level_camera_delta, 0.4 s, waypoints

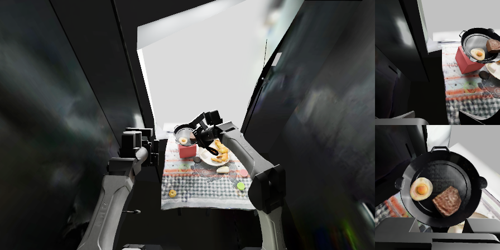R 72 685 523, -47 76 44, 66 -2 75, 18. L -172 606 387, 4 66 75, 100 1 -6, 74. Camera 853, 0 72 70, 100 0 0

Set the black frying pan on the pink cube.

R492524516497501500482 L500501500500500500500
